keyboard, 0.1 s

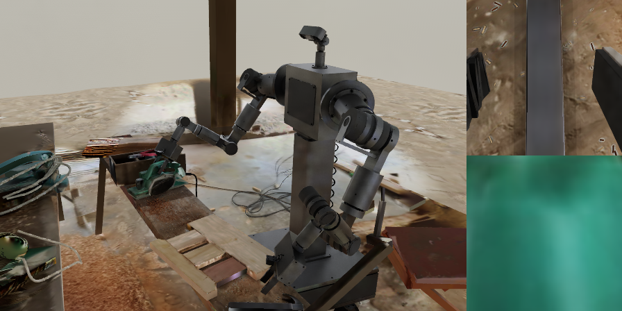R -410 820 2031, -50 77 -41, -63 0 77, 69. L 100 824 1074, -57 82 2, 4 0 100, 47. Camera 935, 0 34 94, 100 0 0

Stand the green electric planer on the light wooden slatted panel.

R> x1 L> x1
